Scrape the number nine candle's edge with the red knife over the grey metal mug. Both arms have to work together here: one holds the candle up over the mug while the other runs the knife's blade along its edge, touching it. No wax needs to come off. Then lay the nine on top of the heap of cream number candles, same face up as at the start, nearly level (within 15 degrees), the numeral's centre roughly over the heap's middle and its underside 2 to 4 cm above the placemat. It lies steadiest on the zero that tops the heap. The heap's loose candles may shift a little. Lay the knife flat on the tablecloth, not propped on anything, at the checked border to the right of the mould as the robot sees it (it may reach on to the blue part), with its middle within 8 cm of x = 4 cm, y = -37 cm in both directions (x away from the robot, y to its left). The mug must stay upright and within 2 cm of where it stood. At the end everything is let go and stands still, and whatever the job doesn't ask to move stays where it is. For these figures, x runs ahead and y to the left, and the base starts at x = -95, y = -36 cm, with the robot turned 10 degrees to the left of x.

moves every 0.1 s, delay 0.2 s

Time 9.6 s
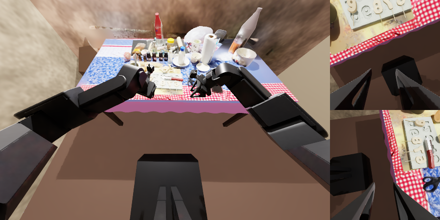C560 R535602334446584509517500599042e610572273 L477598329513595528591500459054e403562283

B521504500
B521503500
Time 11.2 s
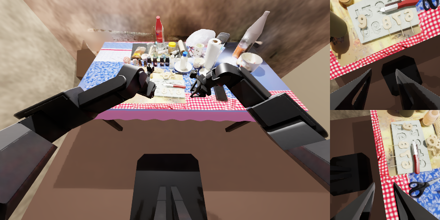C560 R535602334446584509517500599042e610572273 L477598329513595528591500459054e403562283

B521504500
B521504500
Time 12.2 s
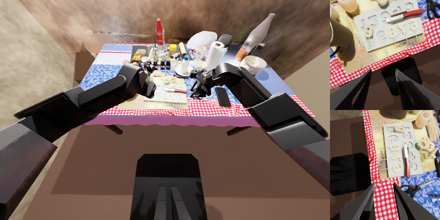C560 R535602334446584509517500599042e610572273 L477598329513595528591500459054e403562283

B520503500
B520504500
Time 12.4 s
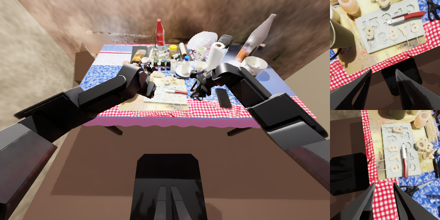C560 R535602334446584509517500599042e610572273 L477598329513595528591500459054e403562283

B521504500
B521504500
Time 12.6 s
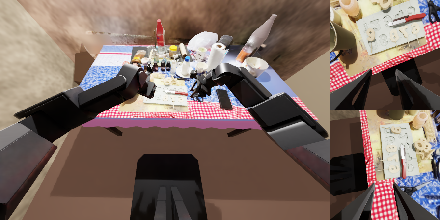C560 R535602334446584509517500599042e610572273 L477598329513595528591500459054e403562283

B521504500
B521504500
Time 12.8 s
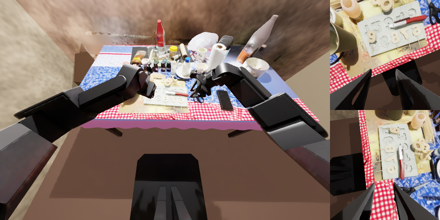C560 R535602334446584509517500599042e610572273 L477598329513595528591500459054e403562283

B521504500
B521504500
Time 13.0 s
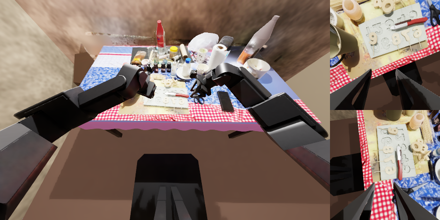C560 R535602334446584509517500599042e610572273 L477598329513595528591500459054e403562283

B521504500
B521504500
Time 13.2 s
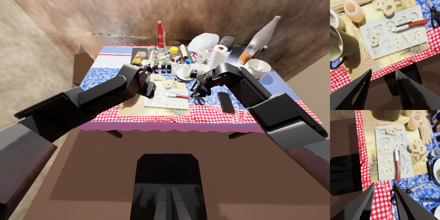C560 R535602334446584509517500599042e610572273 L477598329513595528591500459054e403562283

B521503500
B521503500
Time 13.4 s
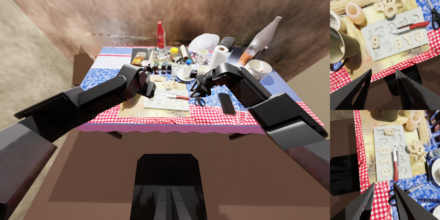C560 R535602334446584509517500599042e610572273 L477598329513595528591500459054e403562283

B521503500
B520504500
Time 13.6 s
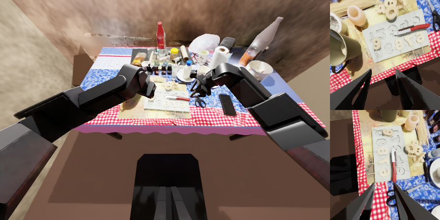C560 R535602334446584509517500599042e610572273 L477598329513595528591500459054e403562283

B520504500
B520504500
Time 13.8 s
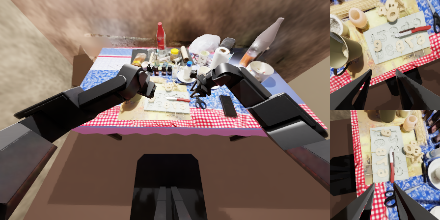C560 R535602334446584509517500599042e610572273 L477598329513595528591500459054e403562283

B521504500
B521504500
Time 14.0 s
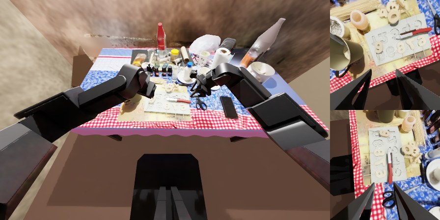C560 R535602334446584509517500599042e610572273 L477598329513595528591500459054e403562283

B521504500
B521504500
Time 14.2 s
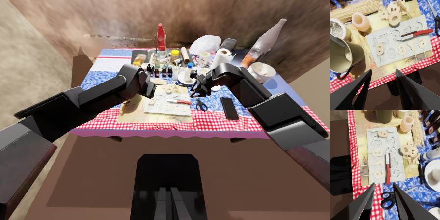C560 R535602334446584509517500599042e610572273 L477598329513595528591500459054e403562283

B521503500
B521503500
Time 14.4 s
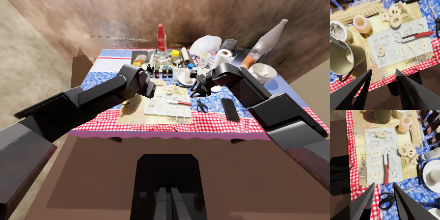C560 R535602334446584509517500599042e610572273 L477598329513595528591500459054e403562283

B521503500
B521504500
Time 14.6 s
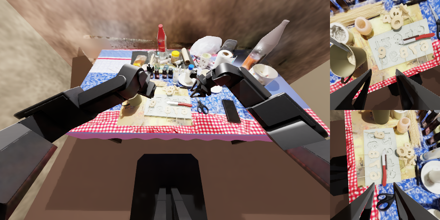C560 R535602334446584509517500599042e610572273 L477598329513595528591500459054e403562283

B521504500
B520504500
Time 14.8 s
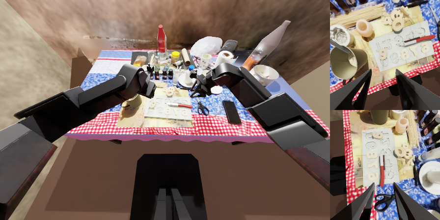C560 R535602334446584509517500599042e610572273 L477598329513595528591500459054e403562283

B516503500
B511502500
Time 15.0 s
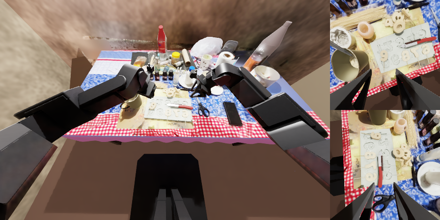C560 R535602334446584509517500599042e610572273 L477598329513595528591500459054e403562283

B506502500
hold
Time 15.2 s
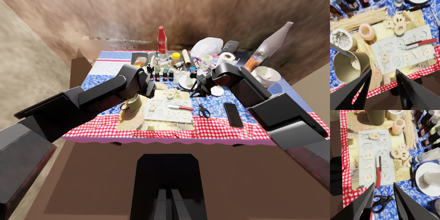C560 R535602334446584509517500599042e610572273 L477598329513595528591500459054e403562283

hold
hold
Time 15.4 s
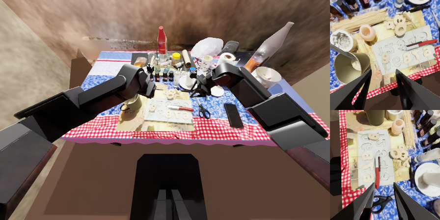C560 R535602334446584509517500599042e610572273 L477598329513595528591500459054e403562283

hold
R495508494501502500500 L502511502
R490515489 L505522504500502500500
R485526480499501500500 L505534503e504503502
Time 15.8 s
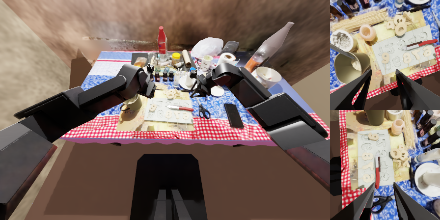C560 R535603334447584510518500598042e610572273 L477598329513595529591500459054e403562283

R483525481500501501500 L505541499497501500500e505503502
R482520484e495513490 L503534499498502502500
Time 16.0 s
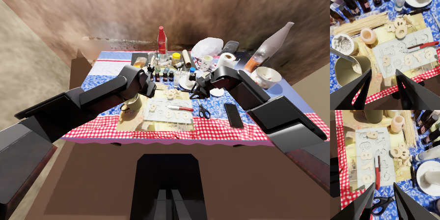C560 R535607332448585511520499598042e610574271 L477601331514594530590500457054e403563283

R486515487500501502500e497509492 L502526501
R493509492 L503518500
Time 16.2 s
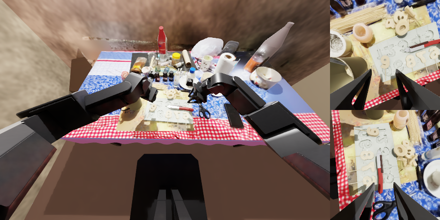C560 R532612330447584512522500598042e609577269 L478609331514595529590500456054e404563283

R494511491 L505518496
R495513494 L506516496e504500503
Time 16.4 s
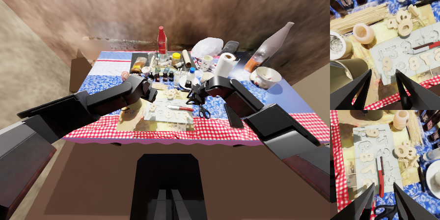C560 R531613329447584513523499597042e609578268 L477612332513595530590501456054e404563283

R495514494 L505517496e504499504
R495514494 L503514497
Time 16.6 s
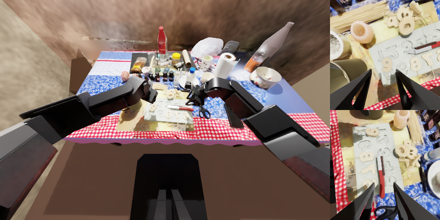C560 R531615329447584514524498597042e609579267 L478614332514595529590501456054e404564283

R495514494 L502507503
R496514494 L503507502
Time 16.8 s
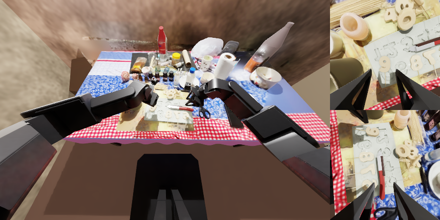C560 R531616329447583515523498597042e609579267 L478618330513595527589500455054e405564283

R496514495 L504509500
R496514495 L505510499
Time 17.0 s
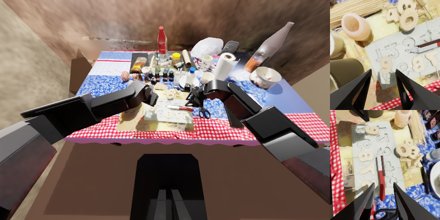C560 R531617329447583515523498597042e608580266 L478619331513595528590501456054e405564283

R496511495 L505508497
R495508494 L505507496
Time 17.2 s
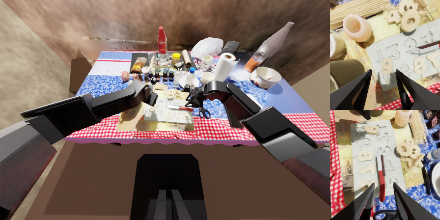C560 R531619329447583515523498597042e608580266 L478619332513595529590501456054e405564283

R496507494 L505506496
R495506495 L505506496
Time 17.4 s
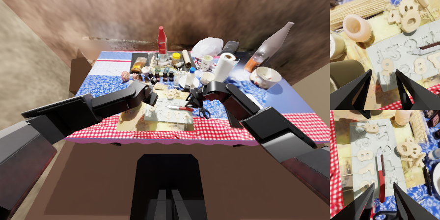C560 R531619329447583514523498597042e608580266 L478619333513595529590501456054e405564283

R496507495 L505506496
R496506495 L505506496
R497505495 L504504497
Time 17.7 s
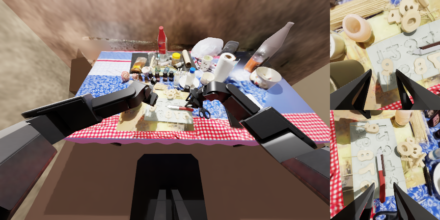C560 R530620329447583514523498597042e608580266 L478620332513595529590501456054e405565283

R499503498 L502502498
hold
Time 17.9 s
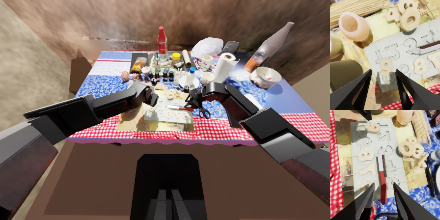C560 R530621328447583513523499597042e607581266 L478621332513595528590501456054e406565283

hold
hold
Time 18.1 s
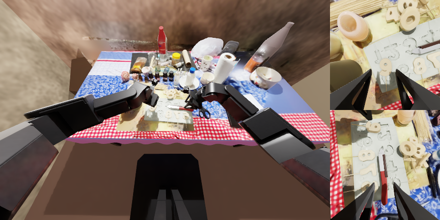C560 R530621327447584513523499597042e607581266 L479621332513595528590500456054e406565283

hold
hold
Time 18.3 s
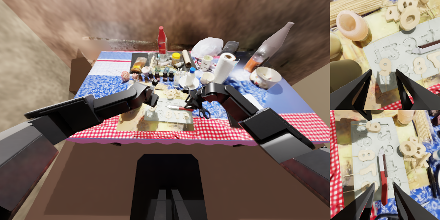C560 R530621327447584513523499597042e607581266 L479621331513595528590500456054e406565283

hold
R500507500 L501507499
R500514499 L502514498
R500518497 L501519497
R500516497 L500517498
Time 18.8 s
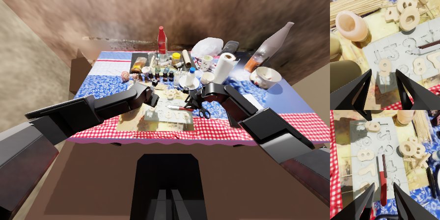C560 R529622328447583514523498597042e607581266 L479622331514595528590500456054e406566282

R501512498 L499512500
R501509499 L499509501
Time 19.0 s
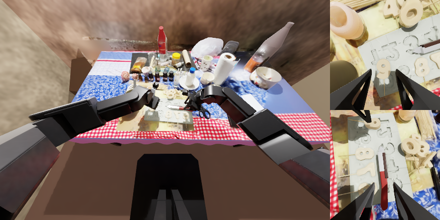C560 R529626327447583513522499597042e606582265 L480626330514595528590500456054e407568282

R501509499 L500508501
R500508499 L499508500
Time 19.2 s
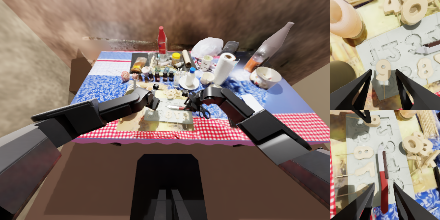C560 R529628327447583513523499597042e606583265 L480628330514595528590500456054e408569281

R500505499 L499505500
R500506499 L499505500
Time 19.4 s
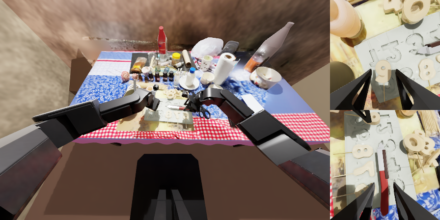C560 R530629327447583513523499597042e606583265 L480630330514595528590500456054e408569281

R500507499 L499506502
R500507498 L499506501
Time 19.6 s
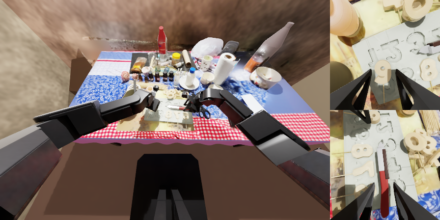C560 R530630327447583513523499597042e605583265 L480631330514595528590500456054e408570281

R500504498 L499504500
hold
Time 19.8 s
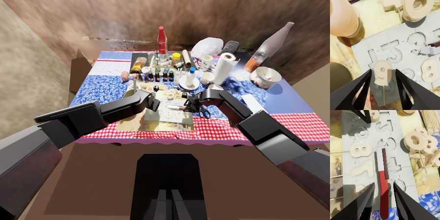C560 R529631327447583513523499597042e605583265 L480632330514595528590500456054e408570281

R501502499500499500460 L500500501500499500460
R501502499500499500460 L499500501500499500460
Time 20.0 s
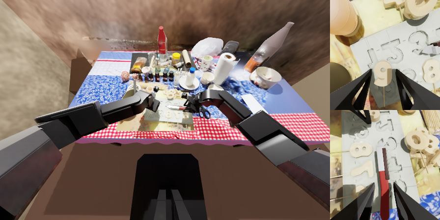C560 R529631327446583513523499597042e605583265 L480632330514595528590500456054e408570281

R501501500500500499472 L500499501500500500460
R501500500500500500480 L499499501500500500463
